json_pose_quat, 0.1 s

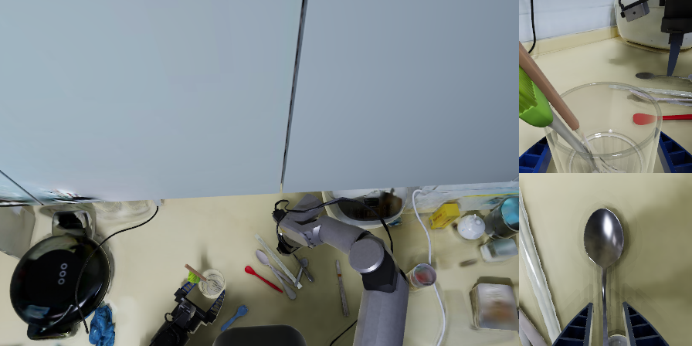R 430 -164 32, 0 0 -100, 49 -87 0, 24. L 321 105 80, 78 -61 -11, -62 -79 0, 80. Camera 70 -25 1315, 46 -3 -89, -6 -100 0
{"right": {"position": [0.430, -0.164, 0.032], "rotation": [0.002, -0.967, -0.255, 0.000], "gripper": 0.024}, "left": {"position": [0.321, 0.105, 0.080], "rotation": [0.217, 0.703, -0.244, 0.632], "gripper": 0.080}}

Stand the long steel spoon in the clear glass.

{"right": {"position": [0.431, -0.164, 0.031], "rotation": [0.002, -0.967, -0.256, 0.000]}, "left": {"rotation": [0.217, 0.703, -0.244, 0.631], "gripper": 0.073}}
